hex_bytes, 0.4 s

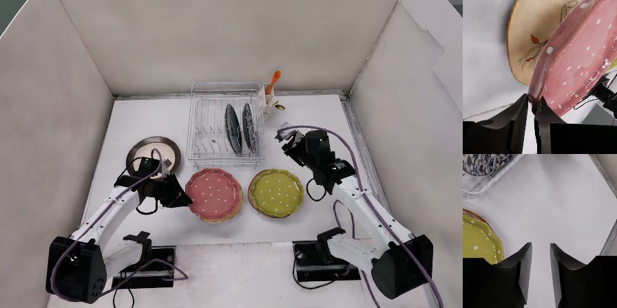R 220 767 487, -27 56 78, 66 -48 57, 23. L -157 867 335, 54 80 25, 75 -60 29, 11. Camera 968, 0 86 52, 100 1 0

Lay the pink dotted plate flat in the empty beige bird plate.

800800800800800800C1D7FE7FA7FA8068027F3FFF
